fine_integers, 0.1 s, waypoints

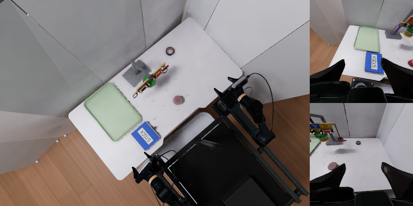R 114 -323 252, 86 -5 -51, -4 -100 3, 100. L 94 326 246, 79 8 -61, 17 -98 8, 100. Camera 179 144 1284, 10 -9 -99, -65 -76 0
11438,-32264,25194,26929,-255,15237,9980,9374,32595,24593,-28028,-2902,-13842,9980

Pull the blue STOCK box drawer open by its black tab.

12448,-31599,25532,26929,-255,15237,6034,9374,32595,24593,-28028,-2902,-13842,9980
